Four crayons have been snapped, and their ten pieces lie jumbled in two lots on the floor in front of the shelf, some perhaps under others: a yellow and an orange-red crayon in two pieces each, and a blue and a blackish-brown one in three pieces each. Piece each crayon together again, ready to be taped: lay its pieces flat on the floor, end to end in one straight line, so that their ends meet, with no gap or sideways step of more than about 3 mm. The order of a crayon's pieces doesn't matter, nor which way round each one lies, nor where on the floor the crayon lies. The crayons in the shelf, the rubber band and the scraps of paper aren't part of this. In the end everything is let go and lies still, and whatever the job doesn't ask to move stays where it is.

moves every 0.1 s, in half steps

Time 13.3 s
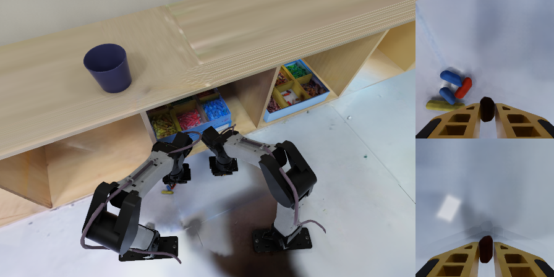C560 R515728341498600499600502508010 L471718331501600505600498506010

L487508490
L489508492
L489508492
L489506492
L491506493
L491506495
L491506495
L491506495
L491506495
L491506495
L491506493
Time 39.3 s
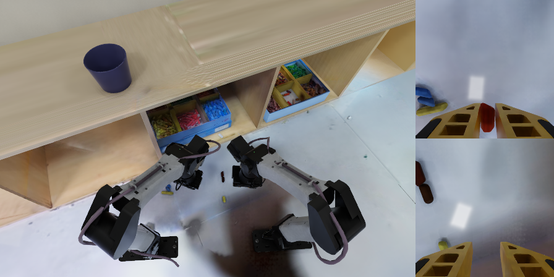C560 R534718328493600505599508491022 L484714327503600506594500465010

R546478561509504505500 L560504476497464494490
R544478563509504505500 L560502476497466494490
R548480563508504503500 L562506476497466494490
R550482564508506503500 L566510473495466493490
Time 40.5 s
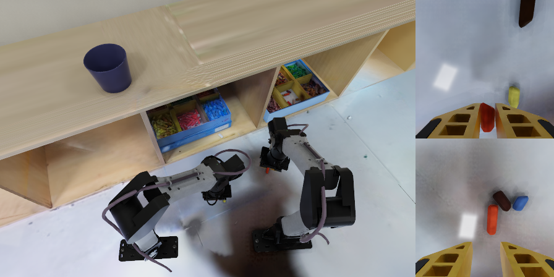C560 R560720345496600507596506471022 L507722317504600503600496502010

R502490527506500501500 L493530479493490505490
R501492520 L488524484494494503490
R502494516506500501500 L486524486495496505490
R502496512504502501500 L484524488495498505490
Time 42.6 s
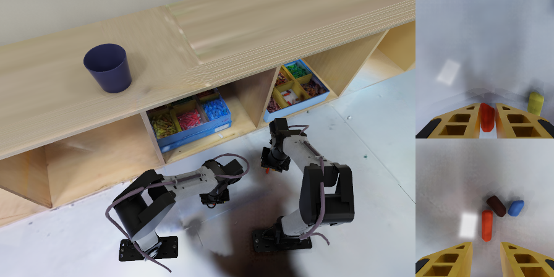C560 R561722345496600507595505470022 L504727315500600500600500505010

R501522504494504499500 L498510500
R501524504494504499500 L498510500499504504490
R501520504496504499500 L498508500
R502518502496504499500 L500506500
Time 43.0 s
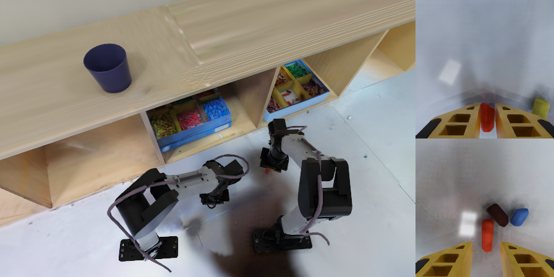C560 R561726346496600504595505469022 L504728315499600500600501505010

R502520498494504499500
R502518498494504499500
R502516498494504499500
R500516498494504499500 L502502500
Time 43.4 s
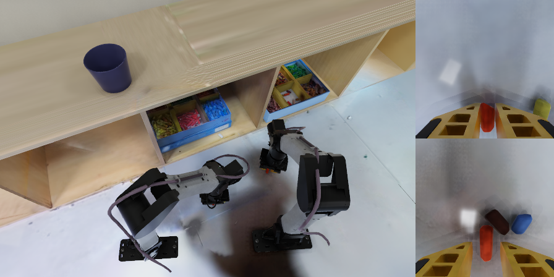C560 R561728346497600501595504468022 L504729315499600500600501505010

R500514498
R500510500
R500506500
R500506498
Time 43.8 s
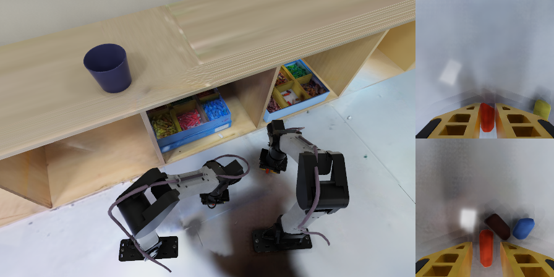C560 R561729346497600501594503467022 L504729315499600500600501504010

R500504498
R500504498
R500504498
R500504498
R500504498
R500504498
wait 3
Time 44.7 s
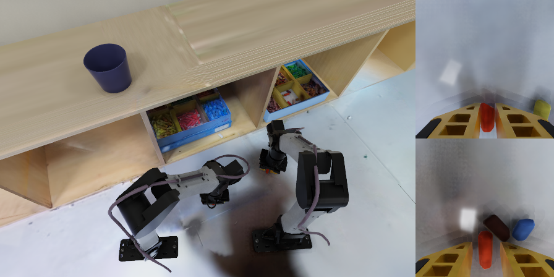C560 R562730346497600500594503466022 L504729315499600500600501504010

hold
R500500500498500500478 L500500500498500500514
R500500500500500500478 L500500500498500500513
R500498500500498500490 L502500498498500500510
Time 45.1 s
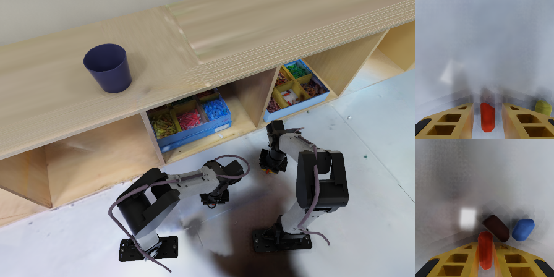C560 R562730346497600500594503466010 L504729315498600500600502504022

R500498500500500500490 L502498498
R500498500500500500490
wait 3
R495466505510494501490 L510466499503496490500
R490434511520488503490 L518432501509494481500
R480412515524486503490 L519410509511484477500
R469404518522484503490 L522398517512476475500
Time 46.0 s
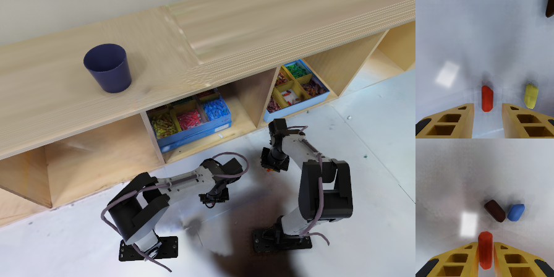C560 R561723345497600505595505468010 L504722315502600503600497506022

R454432498512482502490 L496430512506464485500
R443456476506482503490 L467460503501456490500
R455474474502488502490 L464478499499462494500
R454480467502492502490 L458486498499460494500
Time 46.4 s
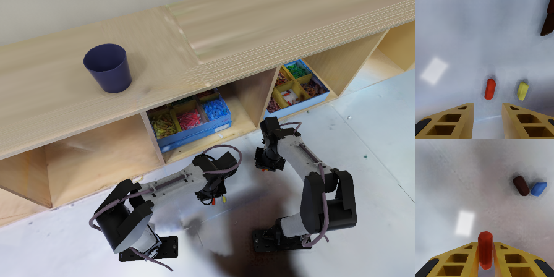C560 R554717342496600506597505477010 L501716317505600505597494523022

R447486458500490502490 L453488502499456494500
R437488447497488504490 L445488502501450494500
R433488446497490506490 L445488504501448494500
R433490444497492506490 L443490502501448494500
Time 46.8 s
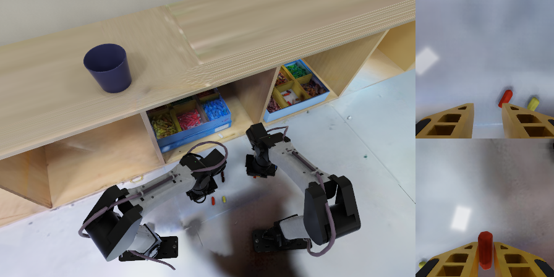C560 R544716335496600504599505485010 L492715318505600507589492545022

R433492444497492506490 L441494504501448494500
R435492444497492508490 L443494502501448494500
R435494442495492507490 L443494502501448494500
R431492448495492505490 L445496500501448492500
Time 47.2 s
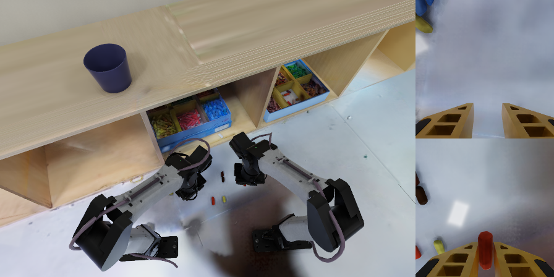C560 R535716328495600503600505492010 L484715319505600508577491564022

R426490451493492505490 L447496501499448492500
R424492453495494507490 L449496501499448492500
R422490455495494507490 L449498501499450492500
R420488454497494510490 L449498501501450490500
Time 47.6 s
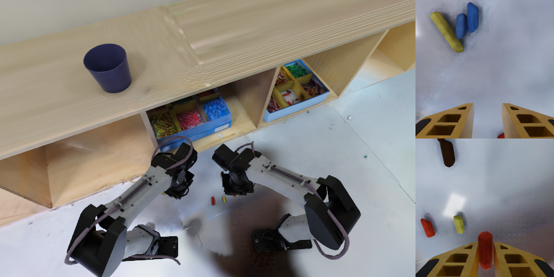C560 R523717318496600498600504500010 L474715321505599510554489583022

R420488454497494510490 L451498503503450490500
R420494454495494509490 L451500503501450490500
R418500454495492509490 L451504503501450490500
R424512455495492509490 L455508504501452490500
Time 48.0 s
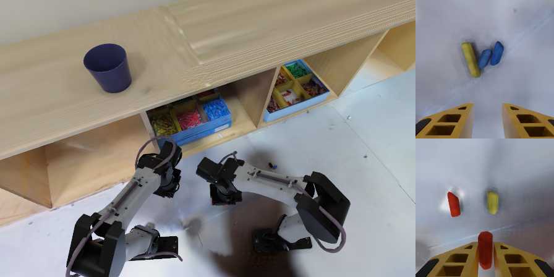C560 R513719309496600495600504506010 L465716322504599511531488594022

R433518458495494507490 L461508503503458490500
R446516466495496505490 L471506502503466490500
R461520474495498503490 L482510499501472492500
R470520482497498506490 L490512499499478494500
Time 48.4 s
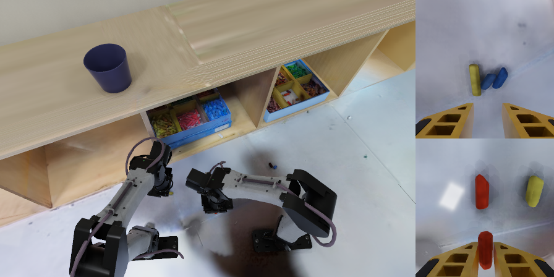C560 R507724305495600494599505509010 L459717323504599513514487598022

R480520483495496503490 L495514495499482494500
R491520481496496501490 L497514495497484495500
R496516483494496499490 L499512494497488495500
R502512488496498499490 L499512494496492497500
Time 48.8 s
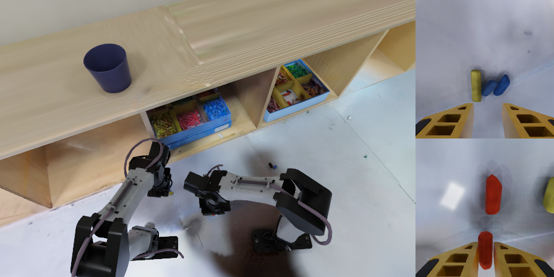C560 R505727304495600494599505510010 L458719323504599512509488599022

R503510494496500497490 L495512491498494498500
R506512497498502498490 L493514489496496499500
R508512499499502496490 L491514489496496501500
R510510499499502496490 L493512491
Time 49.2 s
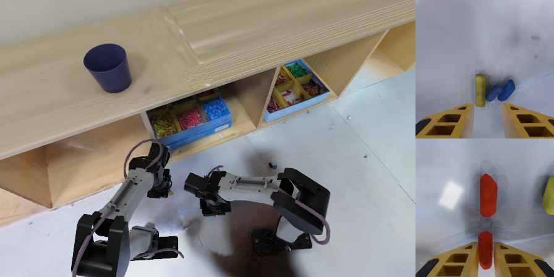C560 R506728303497600493599504509010 L458720322503599510508490599022

R506508501 L495508493
R506504501 L495506495
R504502501 L496504497
L496504497
L496504497
L496504497
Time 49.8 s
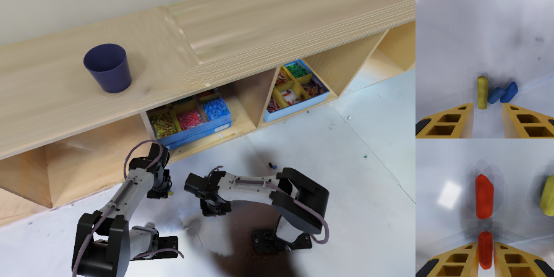C560 R507729303498600492600503509010 L457721321503600509508491599022

L496504497
L497502495
L496502497
L496502497
L496502497
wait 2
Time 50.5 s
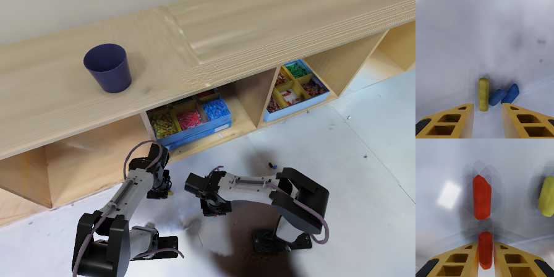C560 R507729303498600492600502509010 L457721321503600509507491599022

hold
hold
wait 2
R497500506504504501490 L494510501497502506500
R494500511506506501490 L486522502492504511500
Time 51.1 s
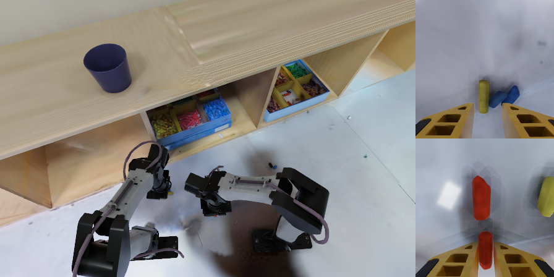C560 R507729304498600493600502508010 L457722321502600509507491599022

R495500509506506501490 L488522500490504511500
R492500513508504503490 L488526496488504510500
R492500515508502503490 L490526499489504509500
R494498511506502503490 L494522499491504507500
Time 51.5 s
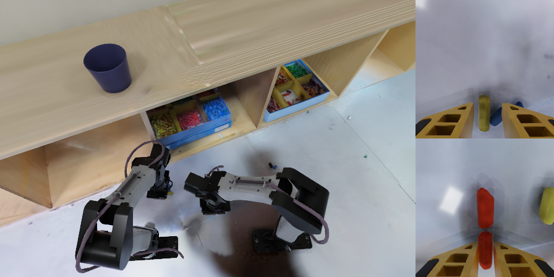C560 R506729305497600496600503506010 L455726321498600504508496600022

R497498510506500501490 L496520497491504505500
R495498507 L498516498494504503500
R495498507 L499516496492504503500
R495498505 L499514496494504501500
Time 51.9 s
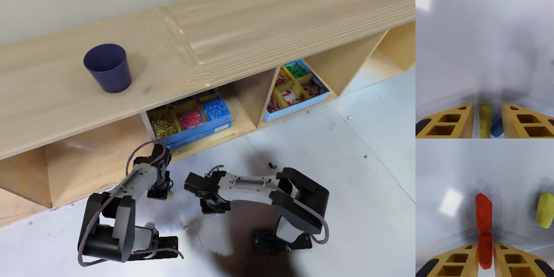C560 R506729306498600498600503506010 L455728321496600502508498600022

R494498503 L500510498494502501500
R494498503 L500508498
R494498503 L503508496
R494498503 L504504499496502497500
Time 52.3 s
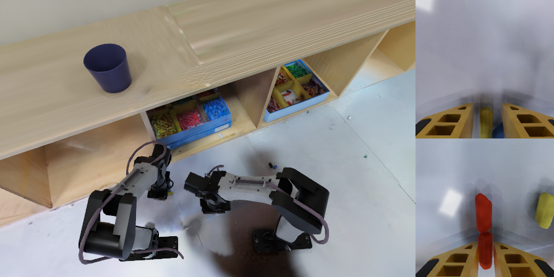C560 R506729306497600498600503506010 L455728321496600501509500600022

R494498503 L510504497497502495500
R494498501 L514504498497502492500
R496498501 L516504498495502489500
R496498501 L517504496495502489500
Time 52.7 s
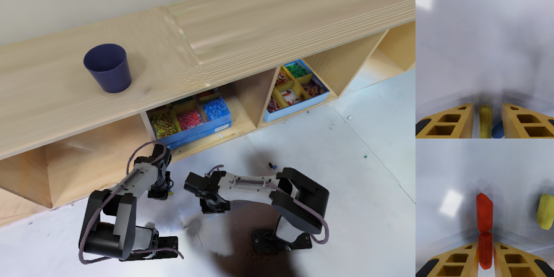C560 R506729306497600498600503506010 L455729321498600501509499600022

R496498501 L515504496495502491500
R496498501 L512504498497502494500
R496498501 L510504497497502495500
R496498501 L510504497497502495500
R496498501 L508504497497502495500
R496498501 L508504497497502495500
R496498501 L510504497497502495500
R496498501 L508504497497502495500
L508504497497502495500
L510504497497502495500
L509504495497502495500
L508504497497502495500
L508504497497502495500
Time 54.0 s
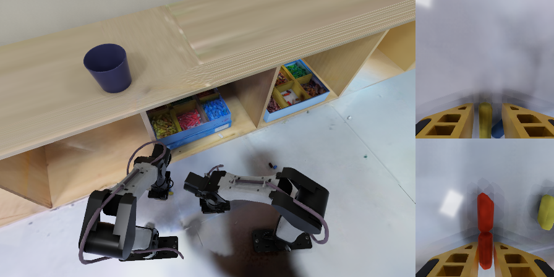C560 R506729307497600499600503506010 L456729321499600501509499600022

L508504497497502495500
L510504497497502495500
L510504497497502495500
L508504497497502495500
L508502497
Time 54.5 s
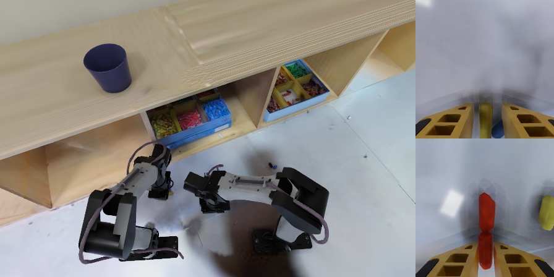C560 R506729307497600499600503506010 L456729321500600500509500600022

L506502497
L506502497
L506502497
L506502497
L506502497
L506502497
L504502499
L504502499
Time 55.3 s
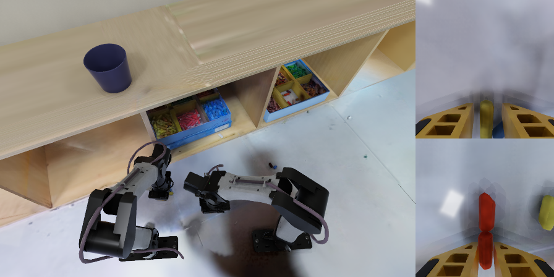C560 R506729307497600499600503506010 L457729321501600500509500600022

hold
hold
hold
R500500500500502500514 L500500500500500500478
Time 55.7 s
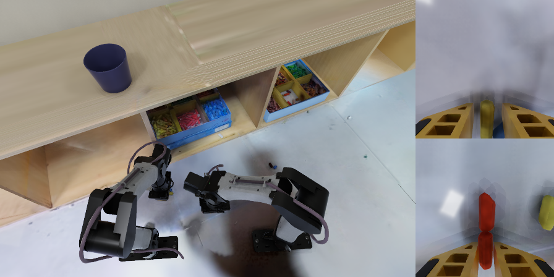C560 R506729307497600499600503506011 L457729321501600499509501600016

R500500500500500500513 L500500500500500500478
R500500500500500500510 L500500500500500500490
L500500500500500500490
L500500500500500500490
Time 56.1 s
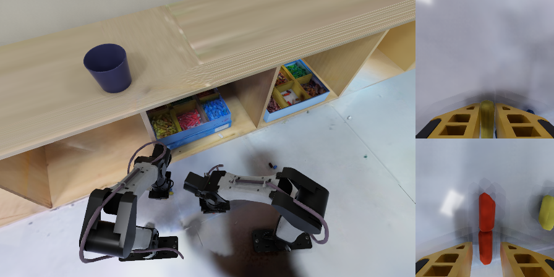C560 R506729307497600499600503506022 L457729321501600499509501600010

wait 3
R494468499505496511500 L505470507510496497490
R488434496507490519500 L508440513521494495490
R489414505507490523500 L519420521525506493490
R492412513505492521500 L530412529523518495490
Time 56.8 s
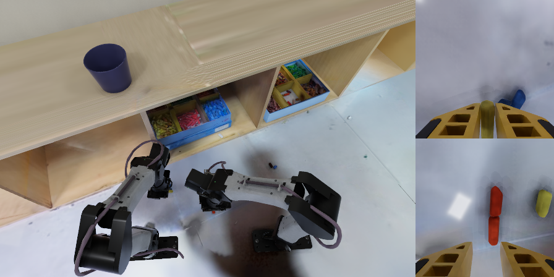C560 R504720308488599503599511508022 L458722321503600506510494599010

R524448519501492508500 L548432519514530498490
R557476526498496500500 L556452506508536499490
R560492521496494497500 L547468498506530499490
R566498521496492497500 L549478497502532500490
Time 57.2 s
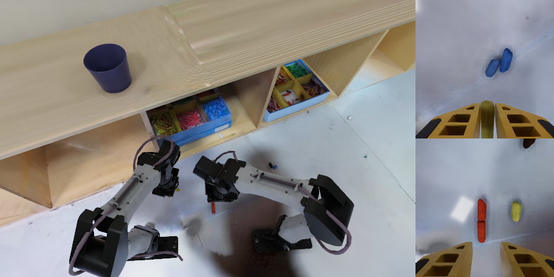C560 R509715314487599504599513507022 L465716321504600507527492596010

R576504523497492495500 L558486492500536502490
R563506513497492495500 L547488497500528500490
R563506515496490497500 L548490493498530500490
R570508520496490497500 L556486490498534498490
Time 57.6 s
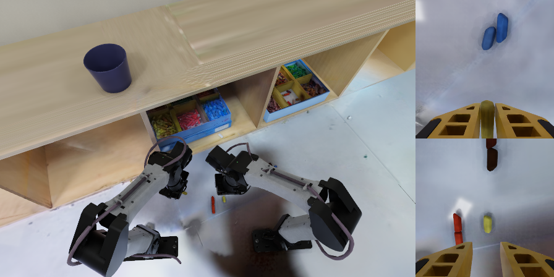C560 R518714321488599505599512506022 L473716319504600504543494590010

R561508513494492497500 L549486493500530498490
R561508511494490497500 L551488493500530498490
R567508515497490495500 L556488490500534498490
R555508510496490497500 L545490494500528498490
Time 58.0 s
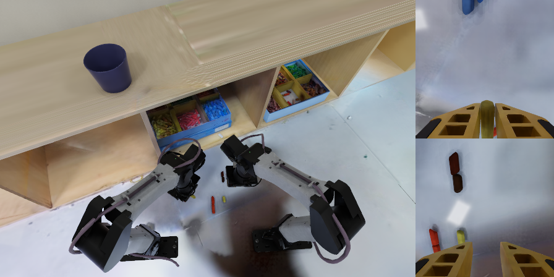C560 R527714327489599506599511505022 L481715317505600502558495581010

R554506516496488497500 L548488493500530498490
R559506524495490495500 L554488491500534498490
R550506521494490497500 L548488493502530498490
R549504525496490497500 L550490491502532498490
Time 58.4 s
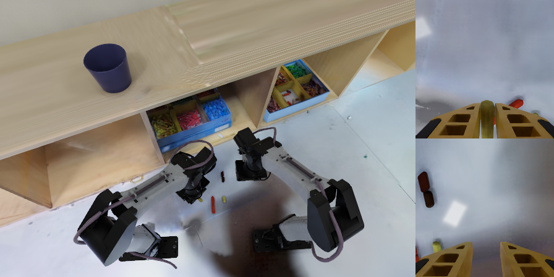C560 R536715333491599506599509506022 L488715315506600500571496571010

R554498534498490500500 L556490490500536498490
R545496526498490500500 L549490493500530498490
R547498527498490498500 L549490493500532498490
R554500530500490498500 L554490489502534498490
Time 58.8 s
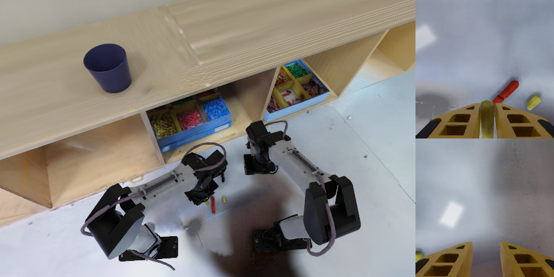C560 R545714339492600506600507506022 L495715313506600498582497558010

R551500527500492498500 L550490491502532498490
R552500530498490498500 L554492491501534496490
R557498538501490496500 L560494492501536494490
R548498531500492498500 L551494493501532496490
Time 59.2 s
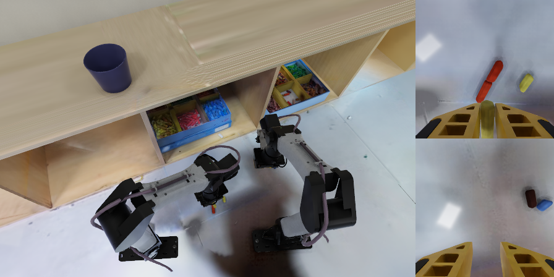C560 R554715345494600506600506506022 L503716311505600496590497543010

R550502531500492498500 L554500487501534496490
R557502536500492498500 L562504489503538496490
R546502529500492498500 L554504491503532496490
R550506531500492498500 L556514492503534494490
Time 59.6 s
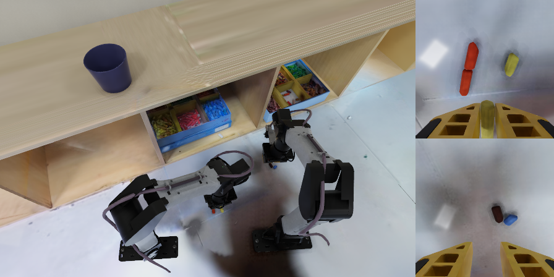C560 R563715350496600505600504506022 L510718309504600494596497527010

R550508535500492498500 L558520492501536494490
R544508530 L552516491501532494490
R530508518500494500500 L532522490500526498490
R518506513502494500500 L521524491500520498490
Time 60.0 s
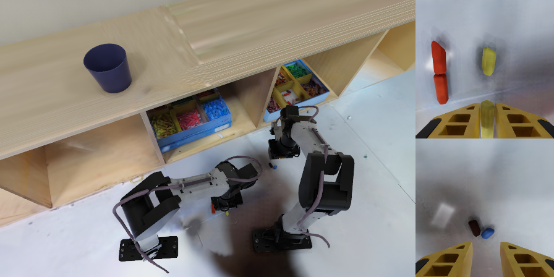C560 R569717355497600505600503507022 L516722308505600494599496513010

R517508510 L514530490498518500490
R511506508 L508526489498514502490
R506510497498498502500 L497520492497510504490
R505512491496498501500 L492514497499506504490
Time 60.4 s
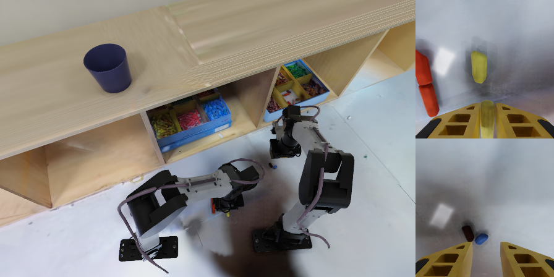C560 R570718356497600506600503507022 L516726307504600493600497507010

R504514486494500501500 L492514499
R504518482492500501500 L492514501501502504490
R503520480492502503500 L490514503
R503522476490502503500 L487512504501500506490
